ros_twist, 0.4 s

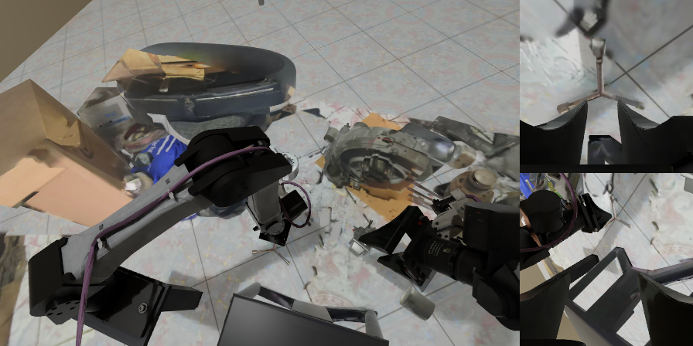R 227 -146 285, 35 61 -71, -24 -67 -70, 76. L 235 97 57, 16 0 -99, -5 -100 0, 33. Camera 83 -15 821, 43 27 -86, 29 -94 -15

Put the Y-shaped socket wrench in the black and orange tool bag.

right_twist: {linear: {x: 0.000, y: 0.000, z: 0.000}, angular: {x: 0.00, y: 0.00, z: 0.00}}
right_gripper: {position: 0.076}
left_twist: {linear: {x: 0.002, y: 0.001, z: 0.000}, angular: {x: 0.00, y: 0.00, z: -0.01}}
left_gripper: {position: 0.034}
